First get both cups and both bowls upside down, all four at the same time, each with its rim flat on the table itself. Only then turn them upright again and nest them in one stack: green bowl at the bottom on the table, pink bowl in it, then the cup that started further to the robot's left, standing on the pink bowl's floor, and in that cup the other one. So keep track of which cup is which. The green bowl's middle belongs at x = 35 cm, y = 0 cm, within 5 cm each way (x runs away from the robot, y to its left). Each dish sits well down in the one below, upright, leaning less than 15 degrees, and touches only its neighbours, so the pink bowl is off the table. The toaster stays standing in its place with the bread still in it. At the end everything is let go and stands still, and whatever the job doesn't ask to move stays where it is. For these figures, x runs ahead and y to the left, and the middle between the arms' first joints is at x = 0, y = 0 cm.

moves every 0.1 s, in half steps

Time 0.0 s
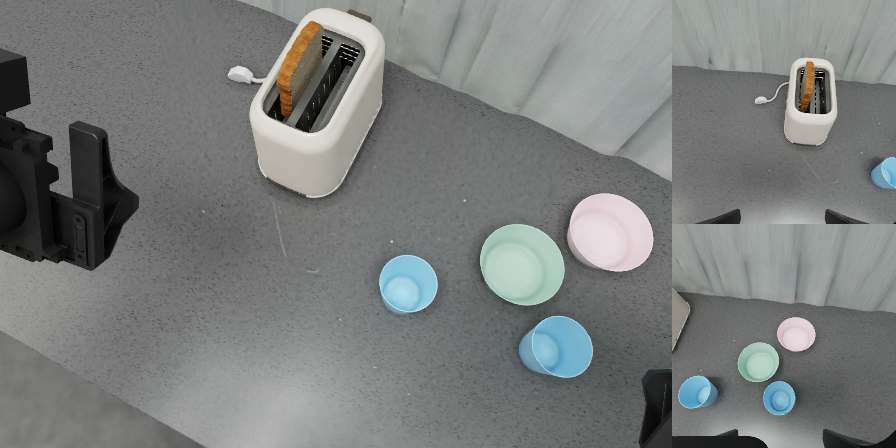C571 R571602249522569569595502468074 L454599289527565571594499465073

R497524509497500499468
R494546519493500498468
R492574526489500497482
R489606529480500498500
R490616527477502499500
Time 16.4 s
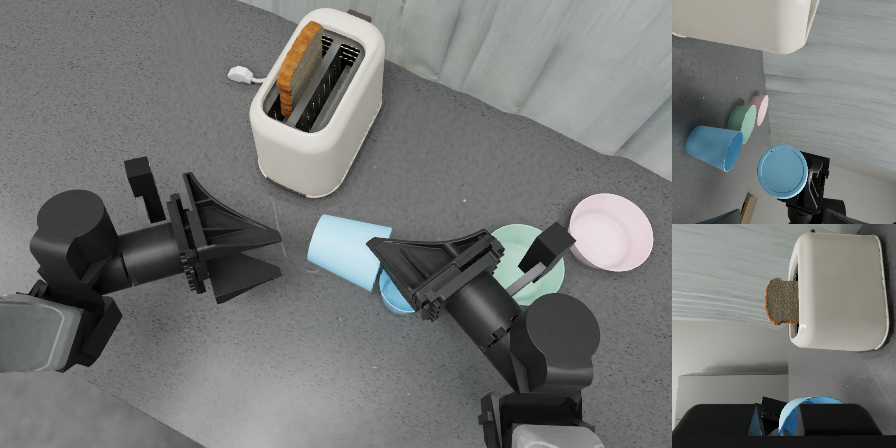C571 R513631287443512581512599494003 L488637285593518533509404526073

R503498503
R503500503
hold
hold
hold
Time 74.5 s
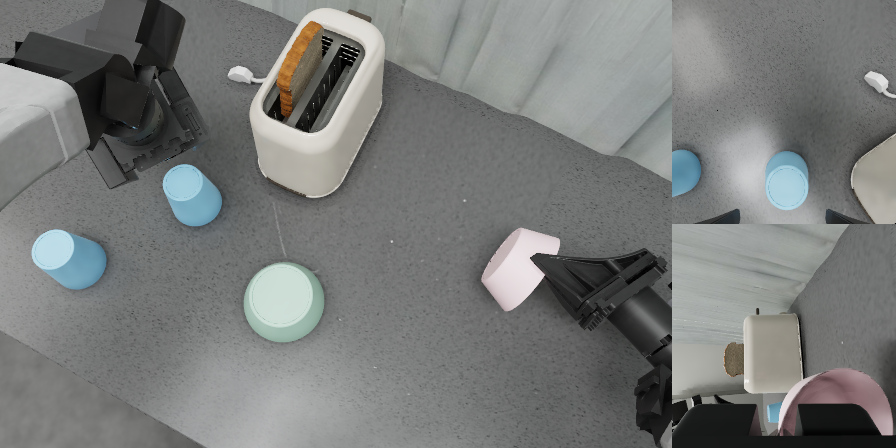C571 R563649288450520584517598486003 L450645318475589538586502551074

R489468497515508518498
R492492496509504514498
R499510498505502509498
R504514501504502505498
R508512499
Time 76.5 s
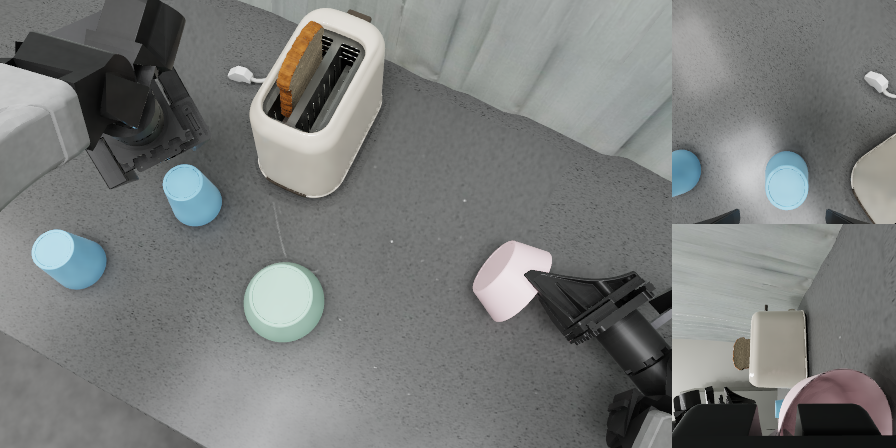C571 R563656285448509585510599495003 L450645318475589538586502551074

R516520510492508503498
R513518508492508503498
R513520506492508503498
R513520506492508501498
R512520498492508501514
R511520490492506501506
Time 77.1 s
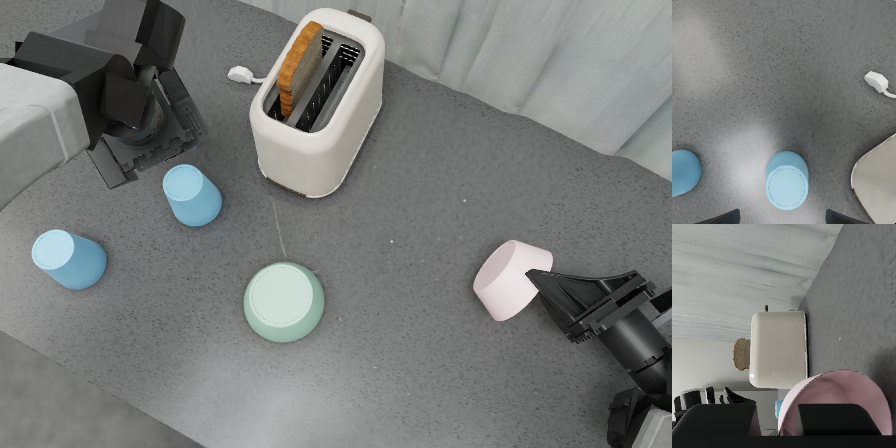C571 R563656285448510585510599495009 L450645318475589538586502551074

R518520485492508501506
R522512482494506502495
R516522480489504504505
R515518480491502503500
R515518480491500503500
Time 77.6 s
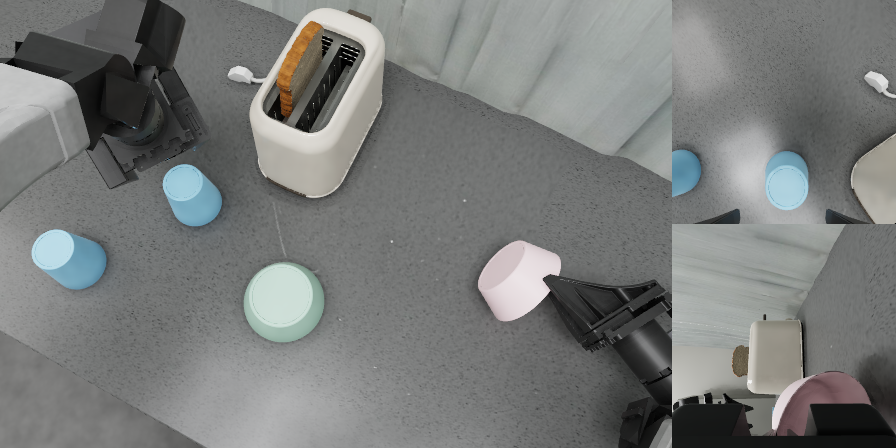C571 R569657283452510587511599495011 L450645318475589538586502551074

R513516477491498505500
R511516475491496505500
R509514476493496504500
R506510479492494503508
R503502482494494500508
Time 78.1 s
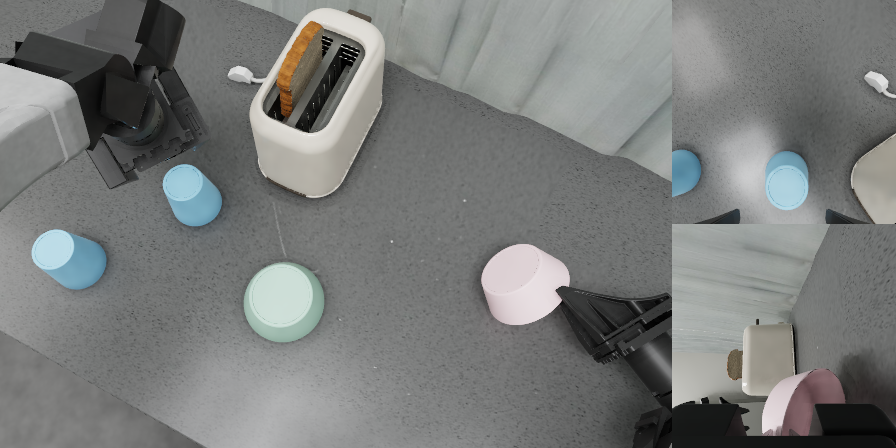C571 R573660280453513588510599491016 L450645318475589538586502551074

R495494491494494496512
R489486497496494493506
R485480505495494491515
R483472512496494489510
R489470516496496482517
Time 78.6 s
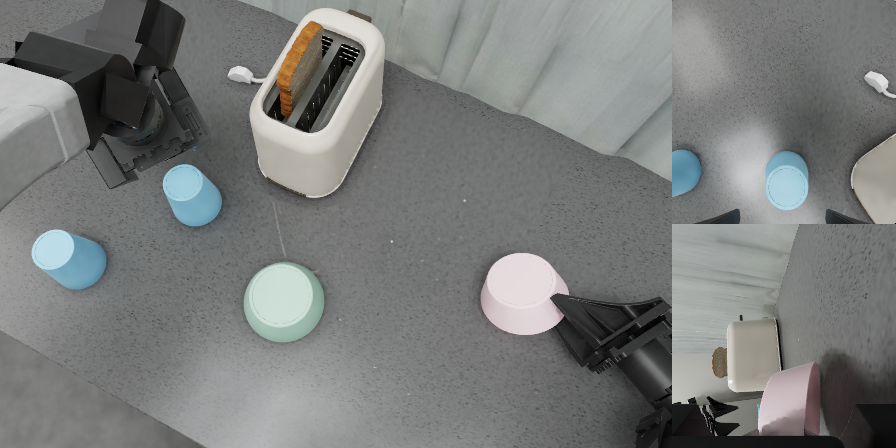C571 R572666277452520585511598483040 L450645318475589538586502551074

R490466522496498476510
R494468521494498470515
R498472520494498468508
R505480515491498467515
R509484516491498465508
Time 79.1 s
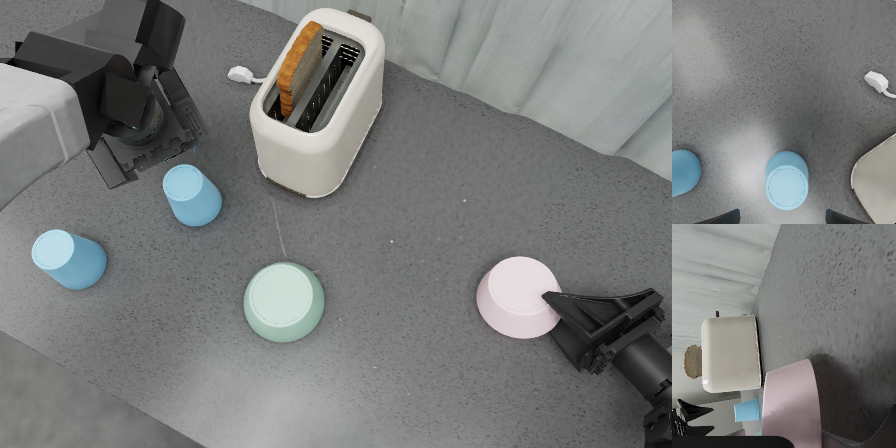C571 R571669277454534582523594474064 L450645318475589538586502551074

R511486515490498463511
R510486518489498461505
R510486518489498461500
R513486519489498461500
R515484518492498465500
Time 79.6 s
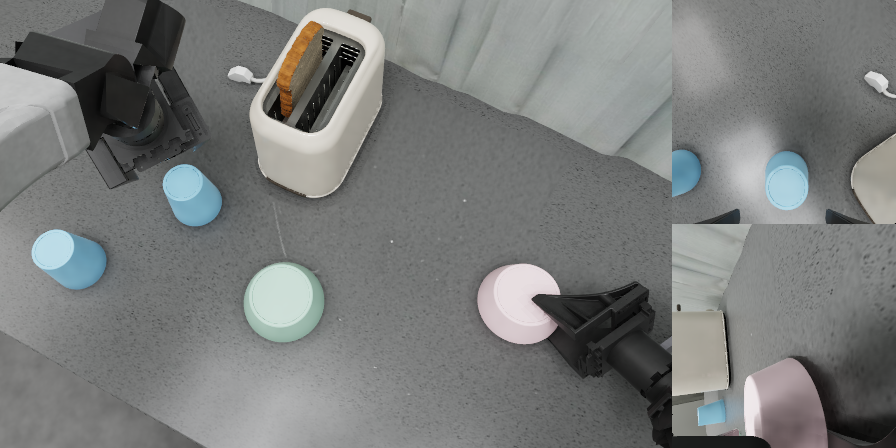C571 R571674276458549576538586466072 L450645318475589538586502551074

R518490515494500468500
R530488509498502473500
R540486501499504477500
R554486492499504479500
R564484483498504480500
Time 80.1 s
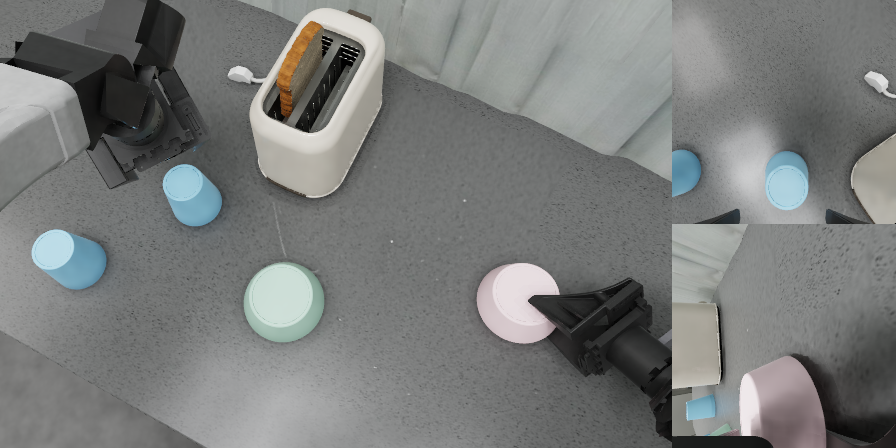C571 R572674275457552574543584467071 L450645318475589538586502551074

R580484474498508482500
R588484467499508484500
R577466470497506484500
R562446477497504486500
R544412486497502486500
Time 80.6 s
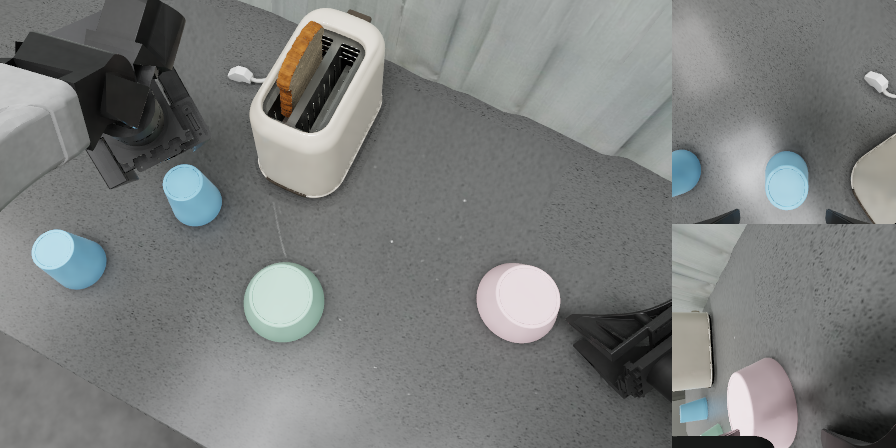C571 R583674268461555574544582463071 L450645318475589538586502551074

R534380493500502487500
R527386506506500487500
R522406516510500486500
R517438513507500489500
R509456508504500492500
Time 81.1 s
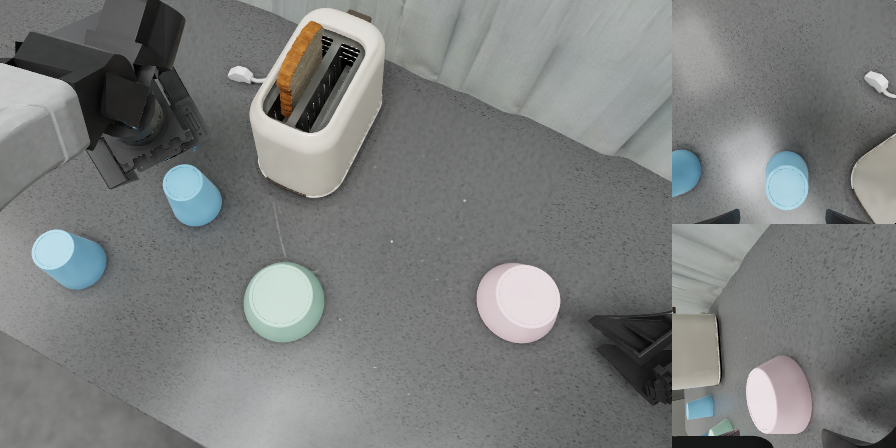C571 R585665267462556573546581462071 L450645318475589538586502551074

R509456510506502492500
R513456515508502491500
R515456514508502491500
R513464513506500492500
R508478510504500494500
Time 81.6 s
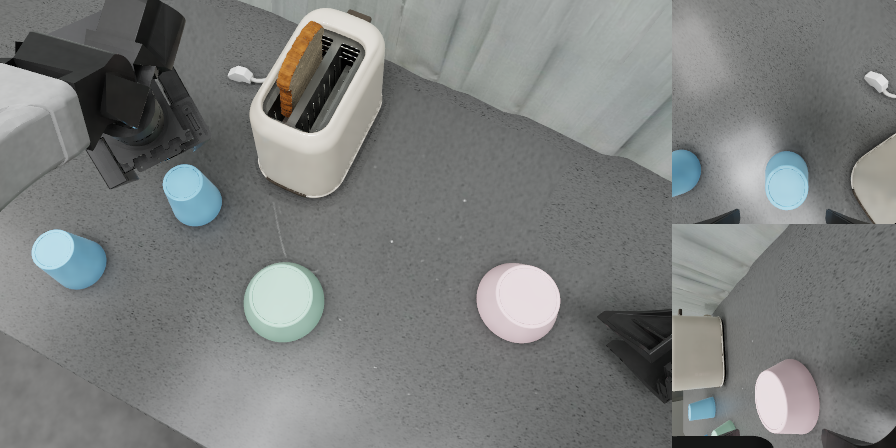C571 R587660268464556575548580464071 L450645318475589538586502551074

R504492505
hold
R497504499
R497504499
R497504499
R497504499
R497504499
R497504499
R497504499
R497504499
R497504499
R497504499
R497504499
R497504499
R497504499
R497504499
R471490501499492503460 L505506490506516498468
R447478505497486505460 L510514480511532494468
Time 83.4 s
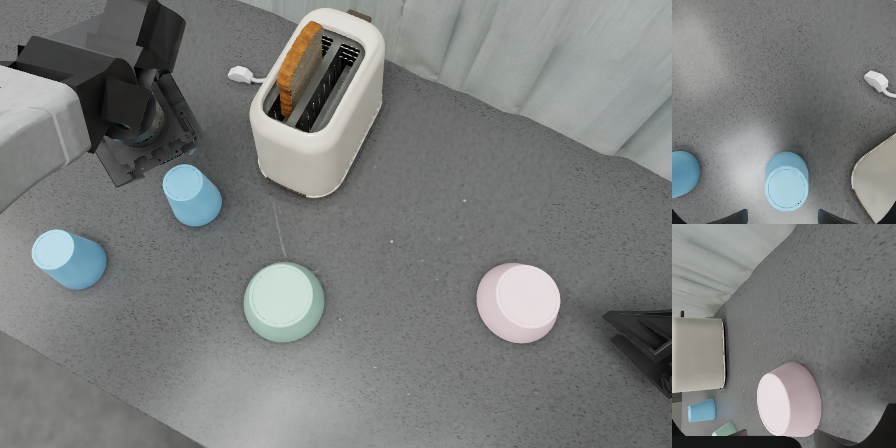C571 R587659269464556575549580464047 L450648317476589539587502549049

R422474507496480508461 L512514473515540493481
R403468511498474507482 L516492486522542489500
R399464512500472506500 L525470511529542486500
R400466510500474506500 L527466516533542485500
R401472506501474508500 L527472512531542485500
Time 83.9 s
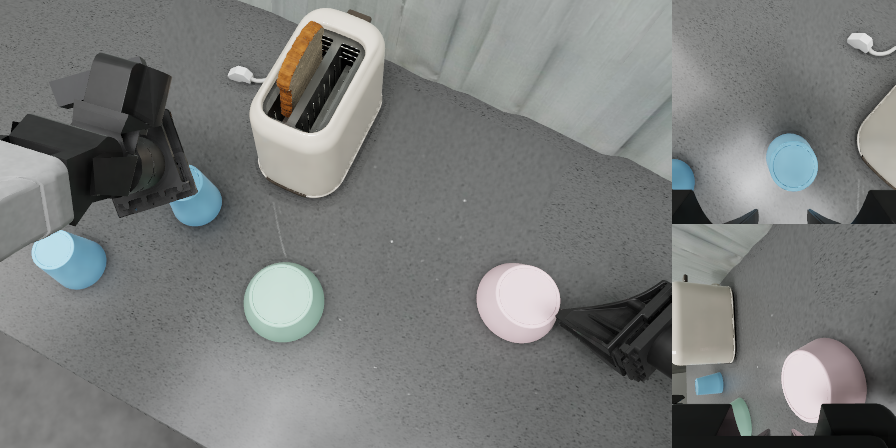C571 R570657272452557566552580469018 L451653309489588546596497529042

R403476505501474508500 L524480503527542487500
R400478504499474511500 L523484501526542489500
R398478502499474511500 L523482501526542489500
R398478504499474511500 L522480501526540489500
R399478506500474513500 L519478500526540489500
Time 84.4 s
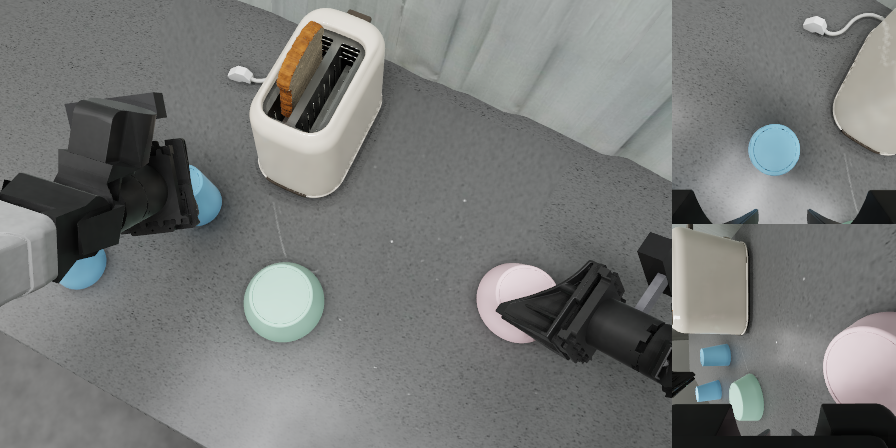C571 R552656273440557556555580476018 L454656305506584554599490505042

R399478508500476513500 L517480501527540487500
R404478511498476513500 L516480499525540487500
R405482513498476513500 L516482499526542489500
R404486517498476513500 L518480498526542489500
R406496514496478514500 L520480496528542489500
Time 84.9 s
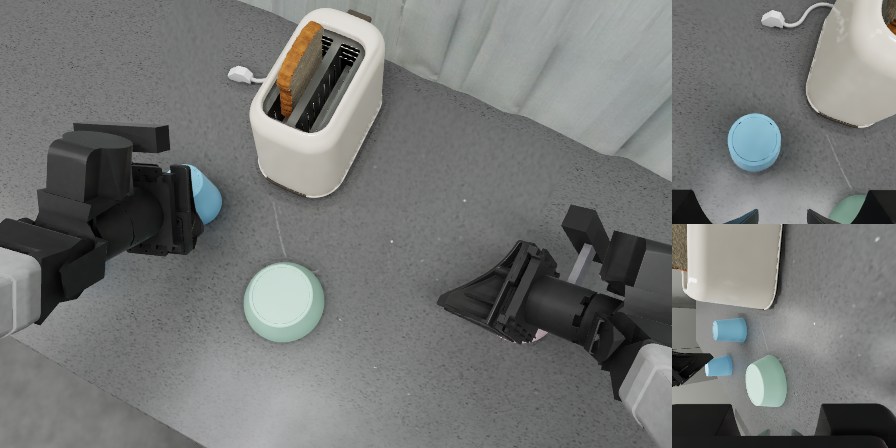C571 R534653276431555546556582486018 L455659301523579557597484482042

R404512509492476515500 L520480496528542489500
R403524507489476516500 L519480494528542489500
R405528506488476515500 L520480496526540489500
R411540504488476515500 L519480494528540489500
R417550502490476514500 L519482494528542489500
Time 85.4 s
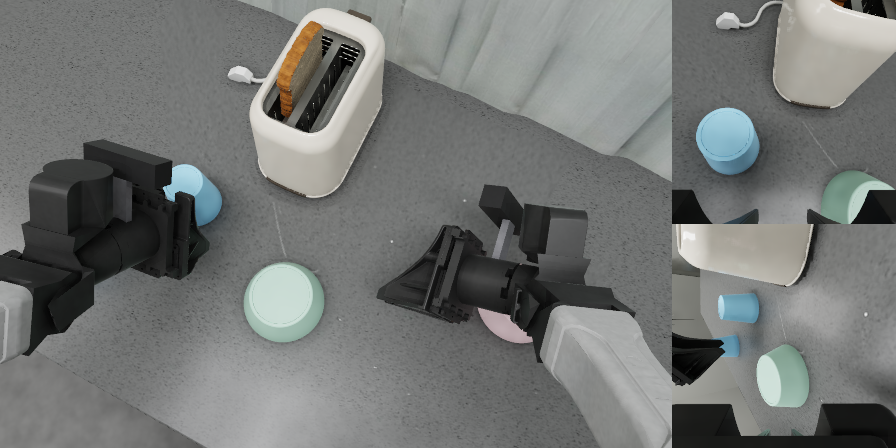C571 R516658278422553533554584493018 L457661296540573555590481460042

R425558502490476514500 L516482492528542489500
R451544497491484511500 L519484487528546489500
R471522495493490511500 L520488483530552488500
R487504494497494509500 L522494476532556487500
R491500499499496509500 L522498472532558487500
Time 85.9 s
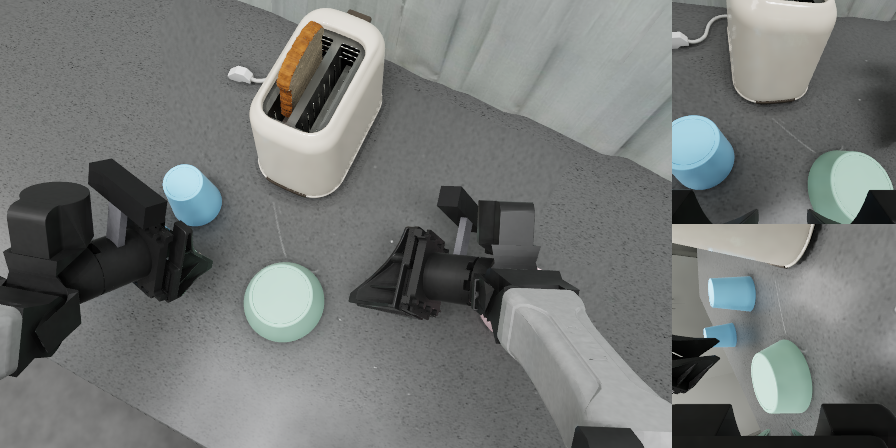C571 R509664278419552526552585493018 L459662292559563550574481436042

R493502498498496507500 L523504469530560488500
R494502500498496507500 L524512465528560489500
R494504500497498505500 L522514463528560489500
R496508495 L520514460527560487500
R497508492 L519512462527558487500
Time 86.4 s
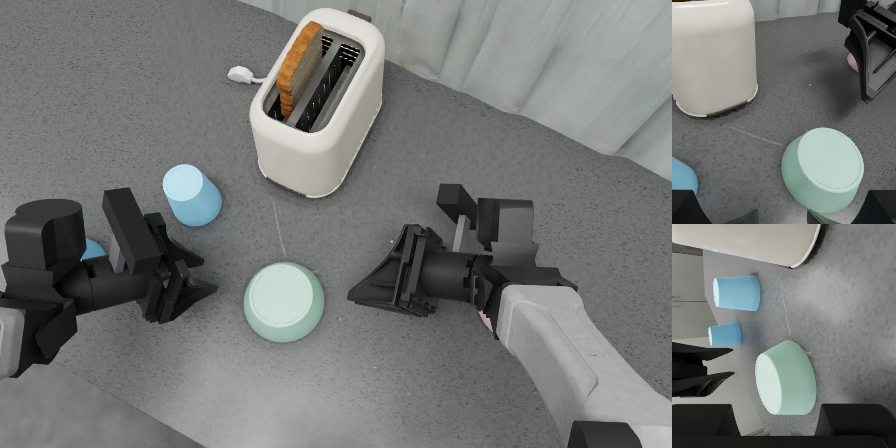C571 R509663279417550525550586494018 L462665286578553534547487413042

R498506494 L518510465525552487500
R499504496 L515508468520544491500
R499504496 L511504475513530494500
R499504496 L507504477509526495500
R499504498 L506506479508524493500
